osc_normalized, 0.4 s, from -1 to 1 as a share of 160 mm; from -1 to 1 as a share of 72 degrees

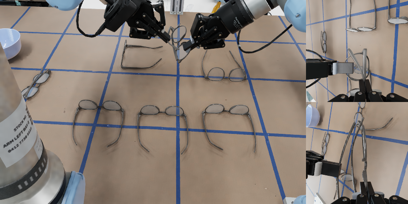R 465 -15 178, -1 74 -67, 21 -66 -72, 4. L 477 49 197, 3 -73 -68, -1 68 -73, 3. Camera -134 47 572, 69 4 -72, 6 -100 1

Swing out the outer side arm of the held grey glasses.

[0.000, -0.002, -0.003, 0.002, -0.196, 0.179, 1.00, -0.044, 0.173, 0.233, 0.015, 0.196, -0.126, 1.00]
